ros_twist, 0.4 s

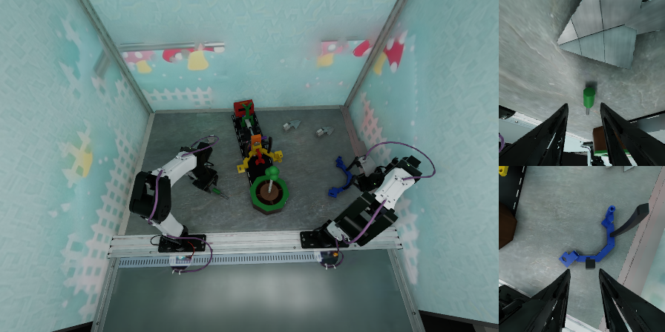R 213 -440 146, 44 23 -87, 40 -92 -4, 39. L 235 185 46, -16 -20 -97, 83 -55 -2, 43. Camera -148 6 953, 48 0 -88, -2 -100 -1

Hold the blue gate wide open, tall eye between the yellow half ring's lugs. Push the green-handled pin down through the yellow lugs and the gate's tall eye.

right_twist: {linear: {x: 0.012, y: 0.004, z: -0.022}, angular: {x: 0.00, y: 0.01, z: 0.00}}
right_gripper: {position: 0.038}
left_twist: {linear: {x: -0.006, y: -0.006, z: -0.027}, angular: {x: 0.00, y: 0.00, z: 0.00}}
left_gripper: {position: 0.043}
